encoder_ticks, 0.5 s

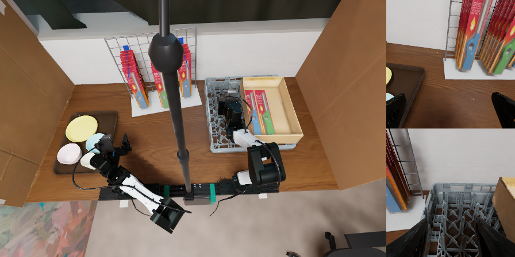R joints 10 78 34 31 7 1, 416 -206 221, 98 3 -20, 3 -100 1, 50. L joints 53 20 8 -1 50 2, 223 337 200, 99 6 -13, 7 -99 12, 91. Camera -186 -19 976, 49 -1 -87, -4 -100 -1
2162,2932,2439,2404,2125,2061,50,2650,2270,2139,2034,2621,2069,91

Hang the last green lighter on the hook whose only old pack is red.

2009,2825,2522,2071,2003,1984,51,2650,2270,2139,2034,2621,2069,91
